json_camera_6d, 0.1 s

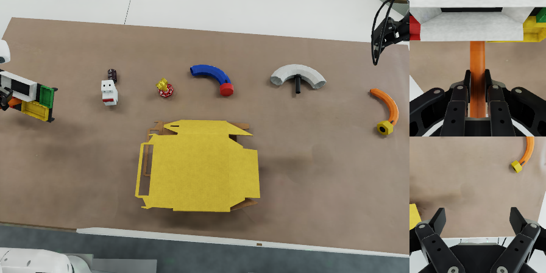R 447 -188 744, 0 44 90, 100 9 -4, 87. L -592 -92 917, -10 55 83, 93 35 -12, 19. Camera 965, 2 -43 -90
{"right": {"position": [0.447, -0.188, 0.744], "rotation": [0.097, -0.893, 0.440, 0.995, 0.086, -0.044], "gripper": 0.087}, "left": {"position": [-0.592, -0.092, 0.917], "rotation": [0.352, -0.758, 0.549, 0.931, 0.345, -0.120], "gripper": 0.019}}

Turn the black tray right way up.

{"right": {"position": [0.447, -0.188, 0.744], "rotation": [0.097, -0.893, 0.440, 0.995, 0.086, -0.044], "gripper": 0.088}, "left": {"position": [-0.586, -0.086, 0.942], "rotation": [0.318, -0.545, 0.776, 0.930, 0.338, -0.144], "gripper": 0.000}}
